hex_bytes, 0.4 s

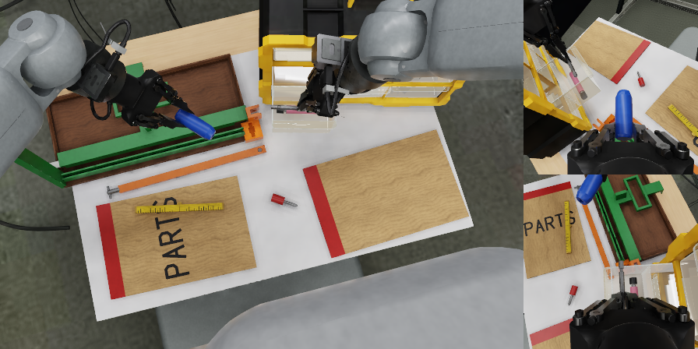R 68 969 329, -34 94 1, 3 0 100, 7. L -131 952 305, 57 82 -7, -52 30 -80, 26. Camera 1197, 0 98 21, 100 0 0

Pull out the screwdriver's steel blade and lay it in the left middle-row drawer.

7698588DF80F7EE7A7FFF800800800800800800FFF
